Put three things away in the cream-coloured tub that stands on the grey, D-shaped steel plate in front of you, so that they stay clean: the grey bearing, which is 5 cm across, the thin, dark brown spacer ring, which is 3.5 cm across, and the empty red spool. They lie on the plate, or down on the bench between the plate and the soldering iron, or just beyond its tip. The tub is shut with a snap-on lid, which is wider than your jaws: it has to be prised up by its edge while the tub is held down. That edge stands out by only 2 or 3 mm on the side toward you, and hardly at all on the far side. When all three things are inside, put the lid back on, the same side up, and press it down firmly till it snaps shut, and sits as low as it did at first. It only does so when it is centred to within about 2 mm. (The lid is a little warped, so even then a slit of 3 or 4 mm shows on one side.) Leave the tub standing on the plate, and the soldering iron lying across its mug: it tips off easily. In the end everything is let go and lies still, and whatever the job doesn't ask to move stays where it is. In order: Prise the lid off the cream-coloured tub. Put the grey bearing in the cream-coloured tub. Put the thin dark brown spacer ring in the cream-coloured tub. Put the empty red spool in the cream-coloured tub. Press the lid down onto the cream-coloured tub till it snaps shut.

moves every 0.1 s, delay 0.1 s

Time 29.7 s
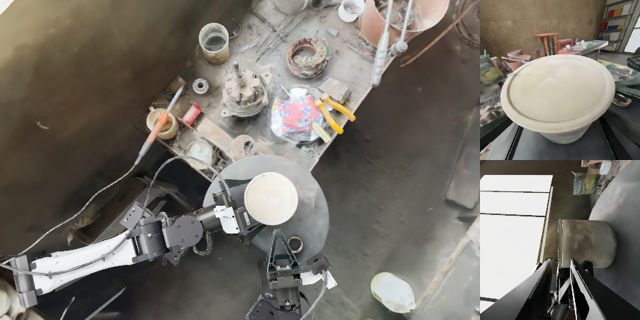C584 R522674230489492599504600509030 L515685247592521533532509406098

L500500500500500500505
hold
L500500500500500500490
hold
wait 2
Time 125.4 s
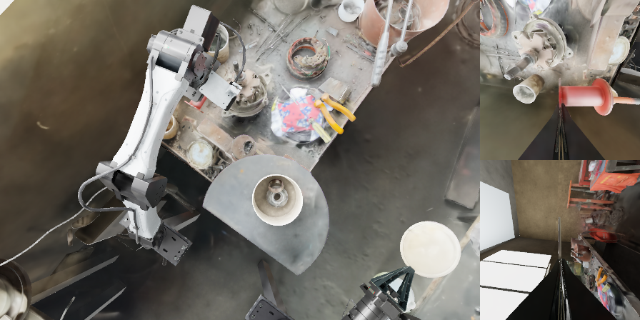C584 R588668212569492572512599499003 L481691318508598518445519418002

L534441460514511484498
L536449458512513485498
L537454458510513485498
L537456459510514485498
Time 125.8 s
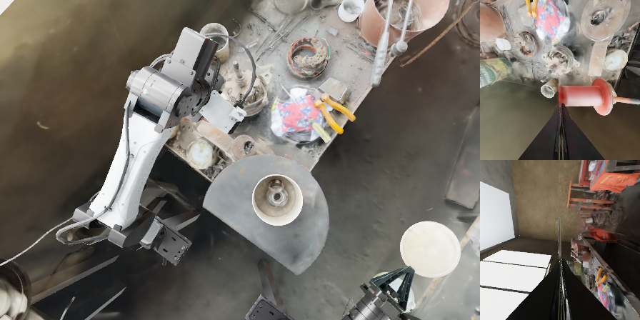C584 R588668212569492572512599499003 L489670305524591533440541431002

L537459458510513485498
L536461457510513485498
L533469459507512487498
L530476462505511489498
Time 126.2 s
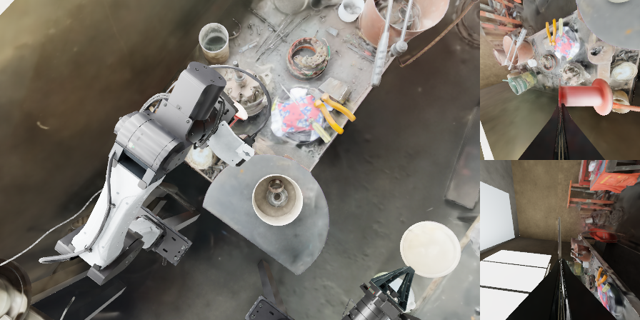C584 R588668212569492572512599499003 L499656291543581540438559448002

L527484469503508491498
L527488469500508495498
L527490468498509498498
L524490472498508499498
